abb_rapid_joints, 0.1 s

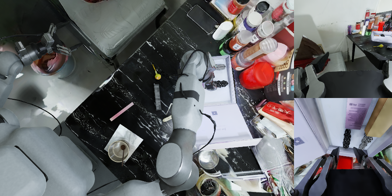R joints -132 -77 76 59 5 11 -69, 691 -214 80, 32 -37 -87, 59 80 -12, 47. L joints 99 -64 -72 -133 -38 31 26, 417 349 150, 94 -22 -28, -23 -97 -1, 100. Camera 355 -130 1197, 7 7 -100, 70 -71 0
T_ROB_R: MoveAbsJ [-131.9,-77.3,75.7,59.3,4.7,10.7,-68.5], vmax, fine, tool0;
T_ROB_R: g_MoveTo 47.0;
T_ROB_L: MoveAbsJ [99.3,-64.4,-72.0,-133.1,-37.8,31.1,26.0], vmax, fine, tool0;
T_ROB_L: g_MoveTo 100.4;

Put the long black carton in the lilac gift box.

T_ROB_R: MoveAbsJ [-126.9,-76.1,72.1,74.7,-4.8,5.1,-63.5], vmax, fine, tool0;
T_ROB_R: g_MoveTo 48.2;
